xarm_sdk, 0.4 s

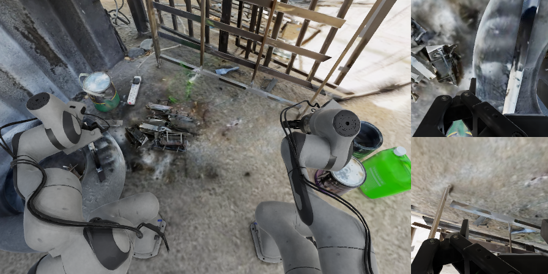R 355 -366 404, 50 -2 -87, 2 100 -1, 88. L 301 513 331, 10 3 -99, -55 83 -3, 76. Camera -115 -15 1190, 46 3 -89, 3 -100 -2
right.set_servo_cartesian([354.7, -365.9, 404.0, -179.1, 29.9, 179.2])
right.set_gripper_position(850)
left.set_servo_cartesian([300.9, 513.3, 330.7, -178.5, 5.8, -146.2])
left.set_gripper_position(740)

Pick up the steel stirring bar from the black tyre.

left.set_servo_cartesian([293.8, 543.4, 317.8, -179.8, 0.5, -148.7])
left.set_gripper_position(433)
